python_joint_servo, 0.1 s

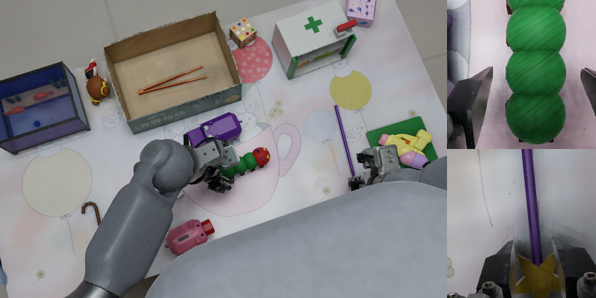R joints -20 28 -93 99 107 17 33, 191 -337 21, 26 -3 -97, -11 -99 0, 28. L joints 53 -74 17 -82 32 29 53, 306 -45 50, 3 -43 -90, -100 -7 0, 60. Camera 99 33 1221, 21 -7 -97, -31 -95 0
right.servo_j([-0.341, 0.494, -1.624, 1.730, 1.861, 0.291, 0.577])
right.gripper.move(0.028)
left.servo_j([0.930, -1.296, 0.288, -1.438, 0.555, 0.505, 0.918])
left.gripper.move(0.060)

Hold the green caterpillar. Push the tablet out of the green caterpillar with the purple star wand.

right.servo_j([-0.350, 0.511, -1.622, 1.701, 1.869, 0.294, 0.564])
right.gripper.move(0.027)
left.servo_j([0.930, -1.305, 0.289, -1.415, 0.556, 0.493, 0.905])
left.gripper.move(0.062)
